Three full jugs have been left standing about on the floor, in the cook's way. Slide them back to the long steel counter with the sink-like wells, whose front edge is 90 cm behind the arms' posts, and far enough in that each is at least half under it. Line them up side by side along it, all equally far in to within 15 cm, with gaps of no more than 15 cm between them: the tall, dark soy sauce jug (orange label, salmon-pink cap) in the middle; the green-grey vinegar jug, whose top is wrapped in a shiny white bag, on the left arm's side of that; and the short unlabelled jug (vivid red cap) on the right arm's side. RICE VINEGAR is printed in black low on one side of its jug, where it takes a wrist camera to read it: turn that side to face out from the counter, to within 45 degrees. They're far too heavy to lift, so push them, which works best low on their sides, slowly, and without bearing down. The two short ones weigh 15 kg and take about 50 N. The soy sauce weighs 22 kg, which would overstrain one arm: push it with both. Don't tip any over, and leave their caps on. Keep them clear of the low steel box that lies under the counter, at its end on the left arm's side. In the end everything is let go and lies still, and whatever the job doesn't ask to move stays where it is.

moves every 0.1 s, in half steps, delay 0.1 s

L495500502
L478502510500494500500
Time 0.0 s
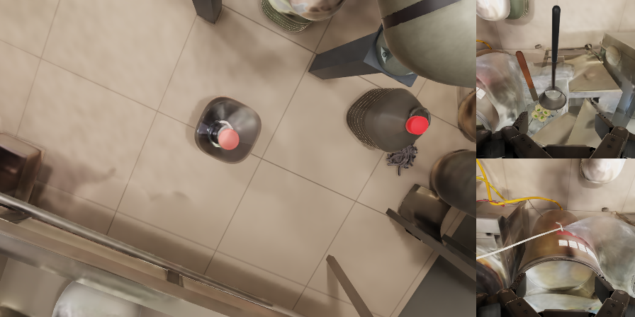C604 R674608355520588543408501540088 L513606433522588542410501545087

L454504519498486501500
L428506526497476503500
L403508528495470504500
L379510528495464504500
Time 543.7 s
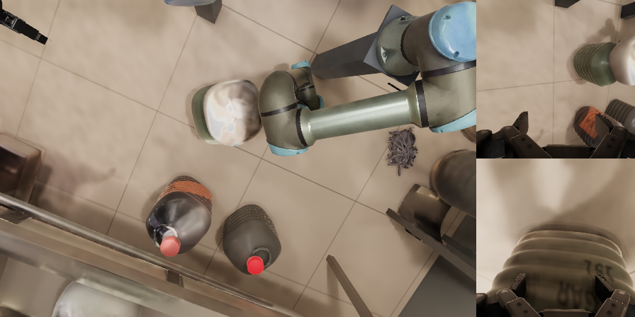C604 R528851228443582504515515402088 L370727283529589466582458461087

R466484493495500504500
R457480493494500505500
R460482494495500504500
R500500500500500500500
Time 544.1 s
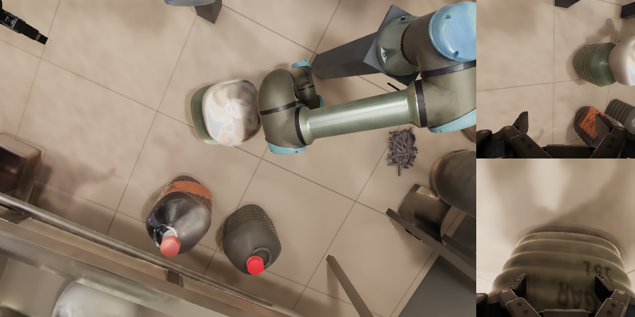C604 R528851228444583503515514402087 L370727283529589466582458461087

R500500500
R509504500
R506504499
R506504499
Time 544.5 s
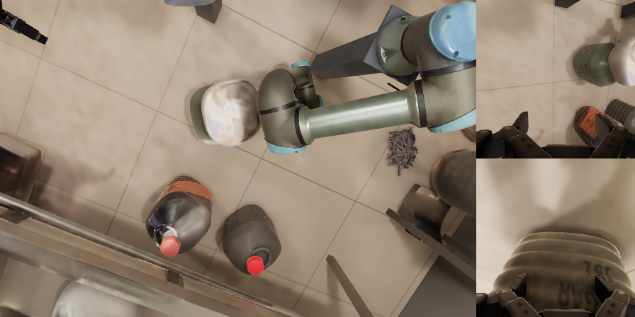C604 R528851228444583503515514402087 L370727283529589466582458461087

R493494499500500504500
R483488497499502507500
R480488496499502507500
R485490496
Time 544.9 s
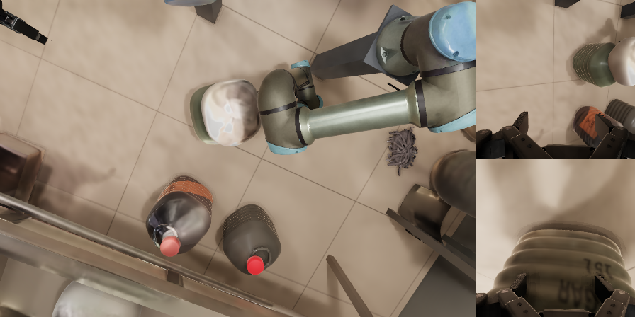C604 R527850228442581504514514402087 L370727283529589466582458461087

R485490496
R482488495
R480488494
R476488495
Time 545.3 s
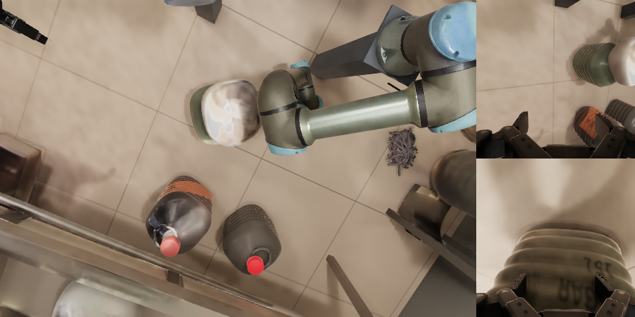C604 R527850228442582504514515402087 L370727283529589466582458461087

R473488494497500503500
R471486493
R472484495495500504500
R466486493
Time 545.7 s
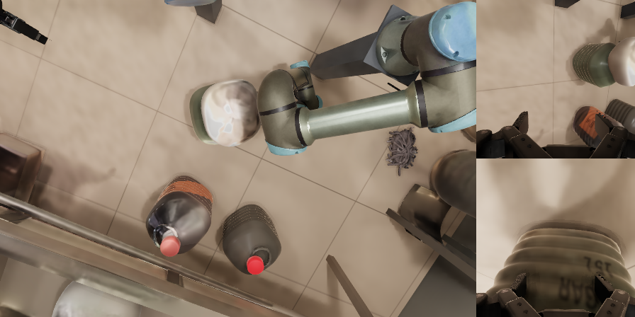C604 R527850227443582504515514402087 L370727283529589466582458461087

R460484494495500504500
R460486494495500502500
R500500500500500500500
R500500500
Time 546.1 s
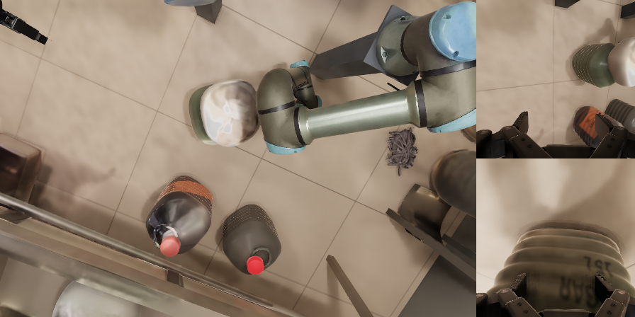C604 R526850227443582502515513402087 L370727283529589466582458461087

R504498500
hold
hold
hold
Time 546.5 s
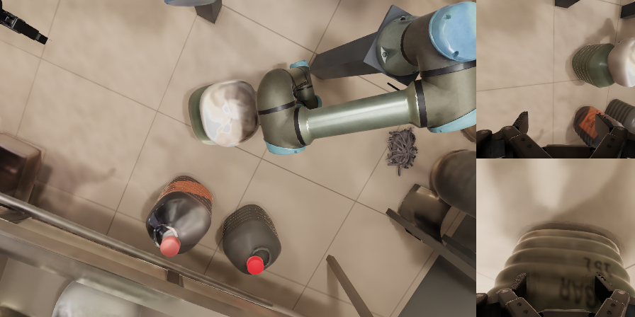C604 R526850227443582503515514402087 L370727283529589466582458461087

R493494499499500503500
R483488497498500505500
R480486496
R480488496
R479488496
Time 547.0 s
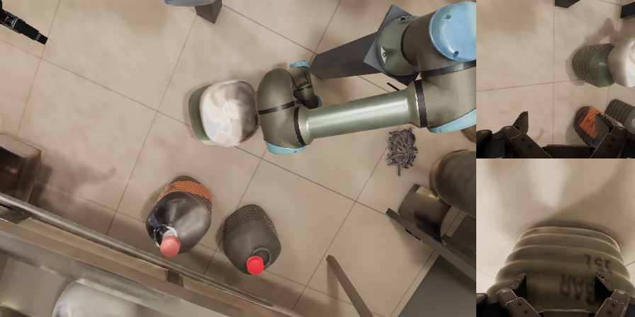C604 R525849227442581503515514402087 L370727283529589466582458461087

R476486495
R474484496
R472484495497500503500
R469482494495500504500
